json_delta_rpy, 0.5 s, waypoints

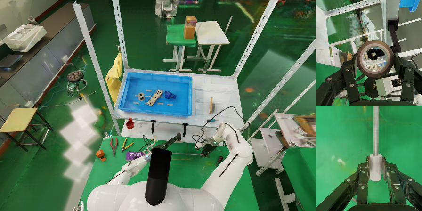R 428 -361 59, 3 11 -99, 100 -4 2, 20. L 489 -150 215, 62 -79 5, -22 -11 97, 60. Camera -117 1 1281, 65 1 -76, 4 -100 3

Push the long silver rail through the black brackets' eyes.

{"right": {"position": {"x": 51.6, "y": -150.5, "z": 101.5}, "rotation": {"roll": -8.5, "pitch": -14.5, "yaw": 2.5}, "grip": 0.00}, "left": {"position": {"x": -0.2, "y": -0.1, "z": 0.0}, "grip": 0.20}}
